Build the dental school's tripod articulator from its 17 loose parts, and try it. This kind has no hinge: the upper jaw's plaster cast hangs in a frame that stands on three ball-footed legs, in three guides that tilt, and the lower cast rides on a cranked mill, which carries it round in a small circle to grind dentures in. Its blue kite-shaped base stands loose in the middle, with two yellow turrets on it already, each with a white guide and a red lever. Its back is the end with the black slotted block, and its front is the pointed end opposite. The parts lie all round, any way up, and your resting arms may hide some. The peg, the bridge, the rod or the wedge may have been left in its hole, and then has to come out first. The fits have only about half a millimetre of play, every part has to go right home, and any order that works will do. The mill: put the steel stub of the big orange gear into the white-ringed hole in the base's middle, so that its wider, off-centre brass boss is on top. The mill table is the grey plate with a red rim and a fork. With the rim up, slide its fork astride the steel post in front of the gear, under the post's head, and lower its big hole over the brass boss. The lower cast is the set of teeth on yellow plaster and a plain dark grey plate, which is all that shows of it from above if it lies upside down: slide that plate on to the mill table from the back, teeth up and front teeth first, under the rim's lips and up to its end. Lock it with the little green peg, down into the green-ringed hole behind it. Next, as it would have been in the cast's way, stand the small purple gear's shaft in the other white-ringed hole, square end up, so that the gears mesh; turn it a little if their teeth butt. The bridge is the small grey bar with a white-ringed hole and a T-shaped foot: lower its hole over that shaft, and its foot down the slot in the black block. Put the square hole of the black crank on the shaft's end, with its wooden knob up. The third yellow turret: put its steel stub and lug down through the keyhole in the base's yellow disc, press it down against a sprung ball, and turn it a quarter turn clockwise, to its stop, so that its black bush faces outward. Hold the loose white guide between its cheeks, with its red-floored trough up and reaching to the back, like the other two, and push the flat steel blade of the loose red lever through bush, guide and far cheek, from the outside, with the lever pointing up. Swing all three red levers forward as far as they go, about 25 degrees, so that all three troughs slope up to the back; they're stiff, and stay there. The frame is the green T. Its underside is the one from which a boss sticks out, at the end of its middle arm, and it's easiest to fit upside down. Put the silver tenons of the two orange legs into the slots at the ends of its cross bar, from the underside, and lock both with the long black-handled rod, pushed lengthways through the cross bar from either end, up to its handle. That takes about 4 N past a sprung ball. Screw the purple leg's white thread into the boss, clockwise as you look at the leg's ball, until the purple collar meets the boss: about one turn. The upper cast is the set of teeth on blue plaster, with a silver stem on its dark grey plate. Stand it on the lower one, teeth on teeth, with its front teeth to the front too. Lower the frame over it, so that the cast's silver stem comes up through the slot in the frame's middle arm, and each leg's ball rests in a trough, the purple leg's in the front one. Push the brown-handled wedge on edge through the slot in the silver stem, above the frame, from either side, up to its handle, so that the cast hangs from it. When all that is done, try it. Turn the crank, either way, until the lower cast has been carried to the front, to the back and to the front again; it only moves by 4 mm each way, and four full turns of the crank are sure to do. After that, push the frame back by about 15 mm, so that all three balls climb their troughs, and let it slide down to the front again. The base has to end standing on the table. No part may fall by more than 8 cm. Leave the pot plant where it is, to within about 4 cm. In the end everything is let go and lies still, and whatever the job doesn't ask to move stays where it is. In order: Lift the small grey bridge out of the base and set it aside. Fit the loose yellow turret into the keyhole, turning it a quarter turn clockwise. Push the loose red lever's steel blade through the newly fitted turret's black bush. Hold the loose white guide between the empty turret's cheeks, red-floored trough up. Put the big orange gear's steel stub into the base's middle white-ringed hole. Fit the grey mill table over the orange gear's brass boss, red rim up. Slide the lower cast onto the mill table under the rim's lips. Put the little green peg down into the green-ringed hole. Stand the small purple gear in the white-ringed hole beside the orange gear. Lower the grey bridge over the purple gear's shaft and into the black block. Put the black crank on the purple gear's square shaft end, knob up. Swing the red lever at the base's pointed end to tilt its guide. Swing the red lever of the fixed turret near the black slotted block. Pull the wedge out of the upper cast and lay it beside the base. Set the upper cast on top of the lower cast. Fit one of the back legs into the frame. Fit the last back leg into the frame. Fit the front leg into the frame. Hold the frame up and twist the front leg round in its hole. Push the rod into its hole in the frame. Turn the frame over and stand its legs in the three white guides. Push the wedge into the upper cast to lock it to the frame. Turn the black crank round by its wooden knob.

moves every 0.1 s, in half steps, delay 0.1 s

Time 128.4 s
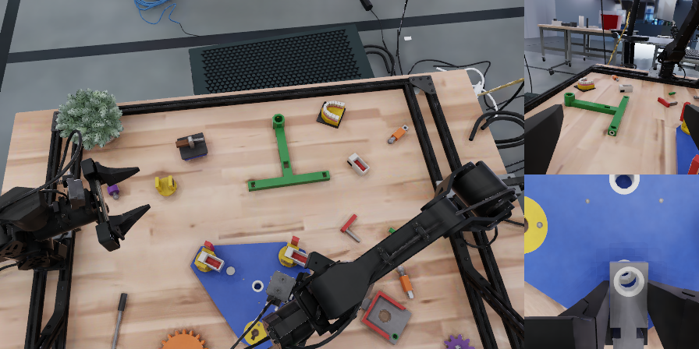C566 R511717273479597511544499590024 L441679322592502539539492408080

R498490500
R498490500
R500488500
R500490500
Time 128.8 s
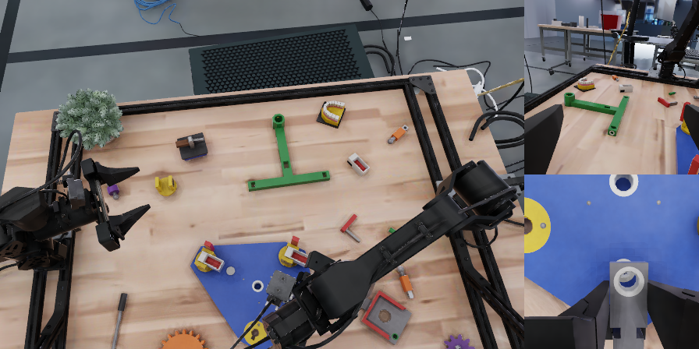C566 R511715273479597511544499590024 L441679322592502539539492408080

R500494500
hold
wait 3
R504494504
R507490509498502500490
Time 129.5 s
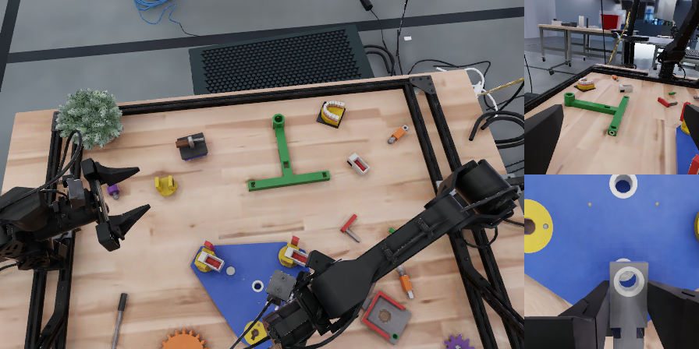C566 R511714273479597511544500590024 L441679322592502539539492408080

R530490521498508496490
R547490535497516494490
R571496551495524493490
R586504561493528493490
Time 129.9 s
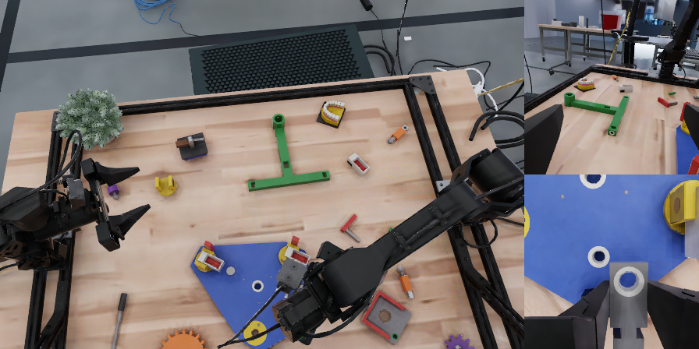C566 R517711278482598510550500586024 L441679322592502539539492408080

R590528563491534489490
R582544561489540487490
R563552549491540489490
R549552537491538489490
